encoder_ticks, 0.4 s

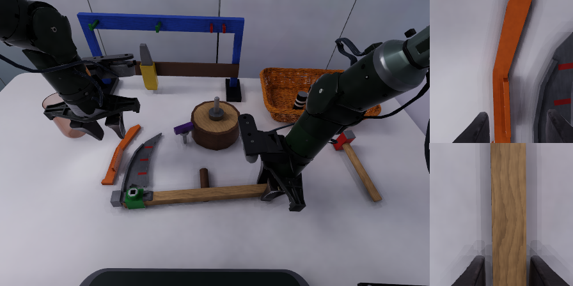R joints 25 108 -41 32 30 -99, 222 -134 21, -7 26 -96, 99 10 -5, 29. L joints -17 100 -56 -2 40 -21, 312 185 86, 12 -10 -99, 4 -99 10, 39. Camera -19 -18 439, 65 -3 -76, 0 -100 3
2329,3278,1576,2413,2386,923,29,1849,3189,1411,2024,2508,1812,39

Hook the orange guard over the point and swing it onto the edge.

2329,3278,1576,2413,2386,923,28,1819,3222,1397,2071,2576,1759,40
